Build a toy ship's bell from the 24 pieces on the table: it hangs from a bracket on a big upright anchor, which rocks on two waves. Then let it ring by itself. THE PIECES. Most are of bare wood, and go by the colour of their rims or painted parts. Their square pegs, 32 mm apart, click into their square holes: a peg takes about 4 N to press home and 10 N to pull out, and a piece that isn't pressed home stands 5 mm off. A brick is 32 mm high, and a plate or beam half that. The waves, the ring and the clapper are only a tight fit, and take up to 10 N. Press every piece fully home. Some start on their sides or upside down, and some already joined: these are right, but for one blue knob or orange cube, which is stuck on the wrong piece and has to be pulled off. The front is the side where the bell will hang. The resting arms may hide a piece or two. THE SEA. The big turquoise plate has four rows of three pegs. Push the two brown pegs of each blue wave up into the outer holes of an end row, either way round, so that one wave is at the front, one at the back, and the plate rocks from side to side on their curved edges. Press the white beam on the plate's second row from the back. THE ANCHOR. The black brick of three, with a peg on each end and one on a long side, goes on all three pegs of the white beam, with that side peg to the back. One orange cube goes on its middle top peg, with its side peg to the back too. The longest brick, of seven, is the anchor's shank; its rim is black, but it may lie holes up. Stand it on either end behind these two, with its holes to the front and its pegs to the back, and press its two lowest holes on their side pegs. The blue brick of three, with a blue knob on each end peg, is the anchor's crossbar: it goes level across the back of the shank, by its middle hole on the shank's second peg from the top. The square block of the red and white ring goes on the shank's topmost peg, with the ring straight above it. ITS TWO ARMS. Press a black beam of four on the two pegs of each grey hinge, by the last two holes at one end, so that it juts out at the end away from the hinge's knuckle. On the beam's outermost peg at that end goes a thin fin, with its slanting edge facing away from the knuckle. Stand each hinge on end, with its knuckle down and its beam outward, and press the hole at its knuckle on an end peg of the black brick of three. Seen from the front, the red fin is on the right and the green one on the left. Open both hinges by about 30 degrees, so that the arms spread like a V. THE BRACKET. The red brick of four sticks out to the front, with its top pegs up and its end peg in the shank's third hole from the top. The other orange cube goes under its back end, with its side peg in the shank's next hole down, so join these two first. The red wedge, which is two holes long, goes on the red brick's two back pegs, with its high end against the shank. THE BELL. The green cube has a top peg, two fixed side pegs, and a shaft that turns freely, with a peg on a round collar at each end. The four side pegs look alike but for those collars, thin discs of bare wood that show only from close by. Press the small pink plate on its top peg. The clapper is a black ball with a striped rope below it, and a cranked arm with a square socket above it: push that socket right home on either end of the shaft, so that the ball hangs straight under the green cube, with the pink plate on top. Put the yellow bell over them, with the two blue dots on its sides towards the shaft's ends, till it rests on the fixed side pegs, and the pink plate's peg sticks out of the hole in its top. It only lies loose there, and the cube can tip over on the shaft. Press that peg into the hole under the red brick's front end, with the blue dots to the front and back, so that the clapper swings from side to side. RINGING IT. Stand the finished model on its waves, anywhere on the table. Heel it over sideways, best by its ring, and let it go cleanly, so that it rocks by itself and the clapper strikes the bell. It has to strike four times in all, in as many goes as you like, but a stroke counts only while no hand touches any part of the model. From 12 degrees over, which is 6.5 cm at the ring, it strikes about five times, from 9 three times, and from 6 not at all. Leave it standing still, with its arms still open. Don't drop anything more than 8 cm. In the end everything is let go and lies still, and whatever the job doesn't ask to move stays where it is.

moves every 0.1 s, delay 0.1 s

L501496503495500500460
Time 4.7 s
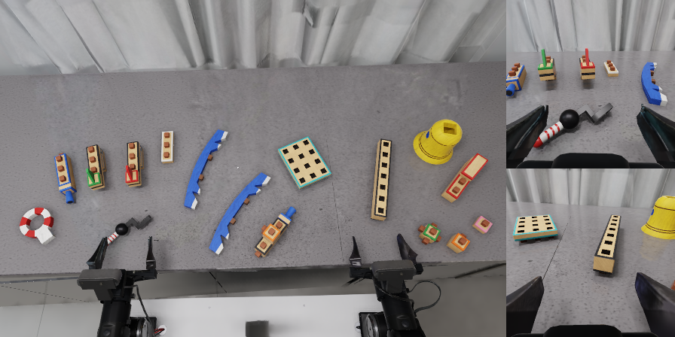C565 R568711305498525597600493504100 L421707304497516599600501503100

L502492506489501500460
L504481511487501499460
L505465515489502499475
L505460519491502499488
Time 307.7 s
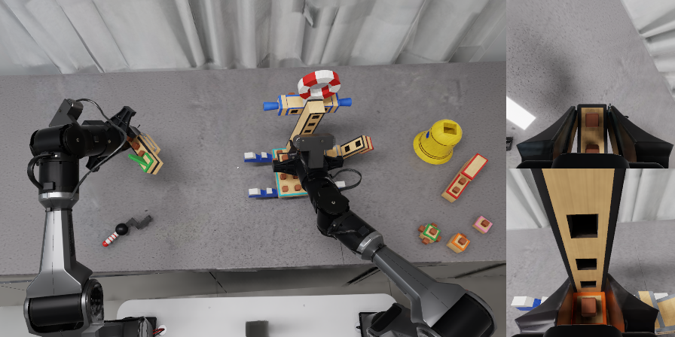C565 R523686355483541590598511513031 L429676354517582554558447562031

R515482485506499504490 L546491491495493475490
R505485491505500504490 L546493490493493475490
R499486495503500503490 L546495490492494474490
R494487497502501503490 L547496490490494475490
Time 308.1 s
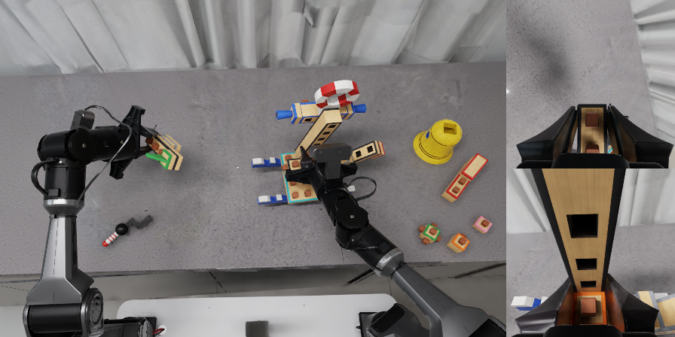C565 R527683350479537590598514517031 L441673351531579553538439570031

R492487498502502502490 L547497490489495475490
R495487500502502502490 L548498490487495476490
R500487502502503502490 L548499490486496476490
R503488503502504503490 L548501490484496477490
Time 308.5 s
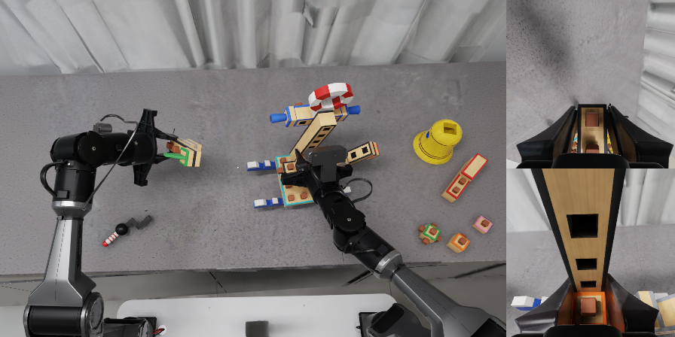C565 R524683349477537590597514519031 L454673347544576547518441579031

R503488503502504502490 L549504489483497477490
R503488503502504502490 L549507489481498478490
R503488503502504502490 L550510490479498478490
R503490503502503502490 L551512491478499480490
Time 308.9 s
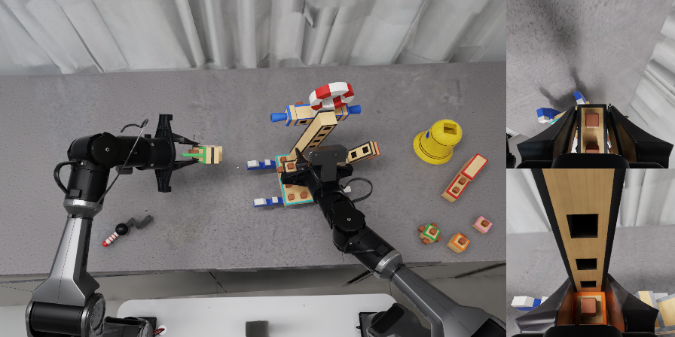C565 R524682349478536590597514518031 L466675343556573538504452587031

R501495502 L552514490477499480490
R500498501 L550517489479499481490
L546518490482498482490
L539514492485498484490
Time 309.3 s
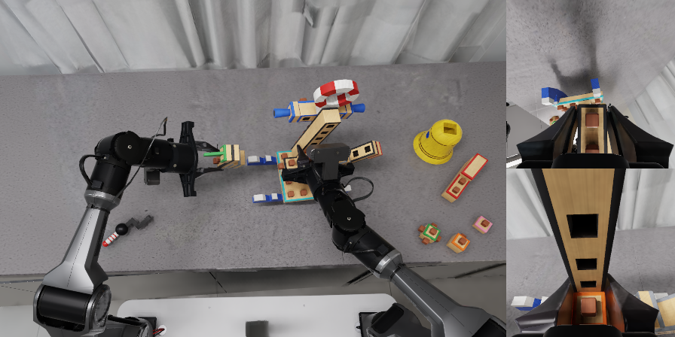C565 R525680349479535591597515516031 L479681340566571526495469595031

L534511495489498486490
L530508496491498488490
L526505497492498489490
L523501498493499491490
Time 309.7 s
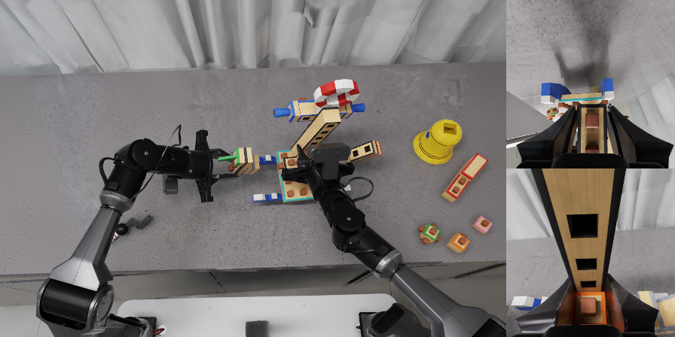C565 R525680350479535591597516516031 L486686339570567523490477597031

L522498498494500492490
L519497498495500493490
L518496498495500493490
L518496499495500493490
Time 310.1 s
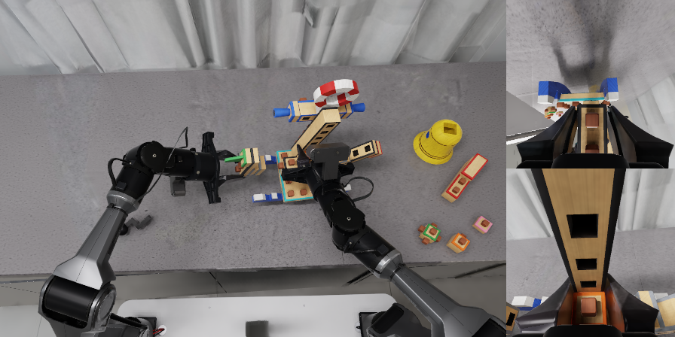C565 R525680350479535591597515516031 L490687339571566524488478597031

L517497499495501493490
L518497499495501494490
L519496499495501494490
L519494499495501493490
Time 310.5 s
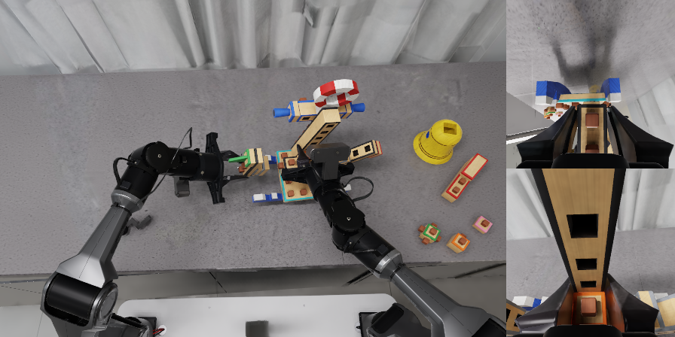C565 R525680350479535591597515516031 L492689339571566523488479597031

L515493499496501493490
L512492499497500494490
L512491499497500494490
L512491499496501494490
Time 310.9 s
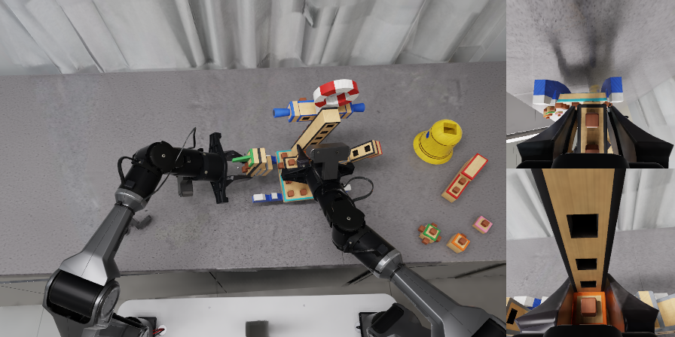C565 R525680350479535591598515516031 L494689340572566523488479597031

L510492498496501494490
L509493497496501494490
L506495496497501496490
L504497498498501498490
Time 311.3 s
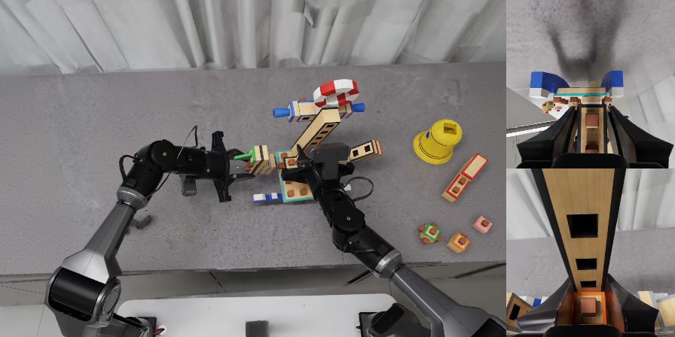C565 R525680350479535591598515516031 L496688340574564522487482597031

L502498499
hold
hold
hold
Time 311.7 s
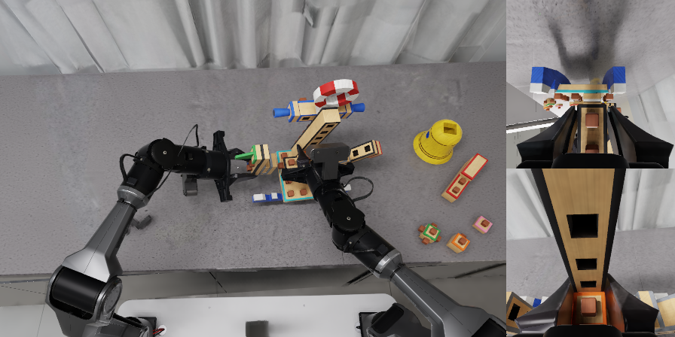C565 R525680350479535591598515516031 L496687340575563521488483598031

hold
L503502501500500499490
L506504501
L508505502501500498490
L508506502
L506506502
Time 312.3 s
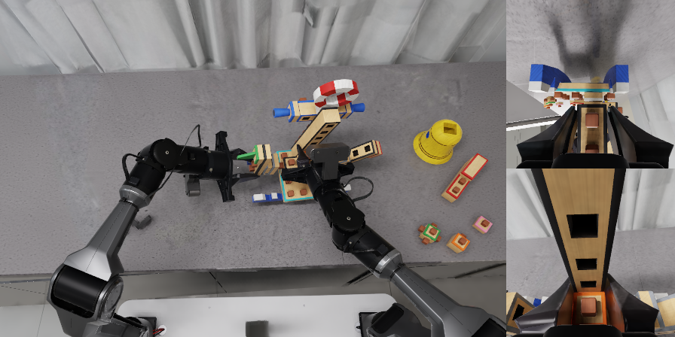C565 R525680350479535591598515516031 L498687340576562520488484598031

L505505502
L503505502
L502504501
L500502501
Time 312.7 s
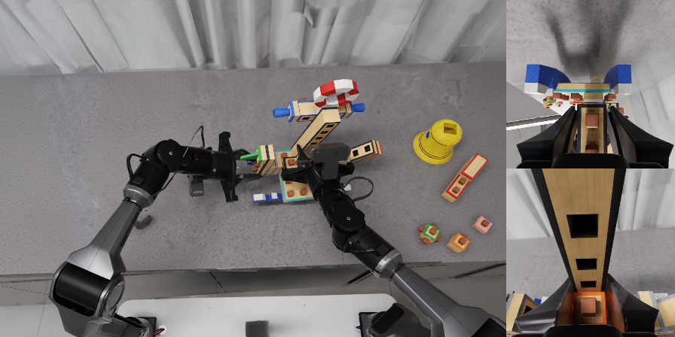C565 R525680350479535591598515516031 L500688340576561520488483598031

L500502501
L500502501
L500502501
L501502501
L502502501
L504501500
